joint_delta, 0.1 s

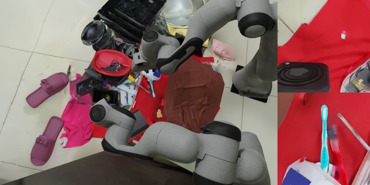R joints -4 24 19 -126 4 147 -65, 521 -95 102, -9 15 -98, 86 50 0, 22. L joints 26 25 -27 -113 4 130 -11, 590 237 169, -11 -14 -98, 81 -59 0, 76. Camera 401 431 1376, 10 -29 -95, -94 -33 0

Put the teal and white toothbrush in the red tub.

R506504501495498511509501 L500500500500500500500502
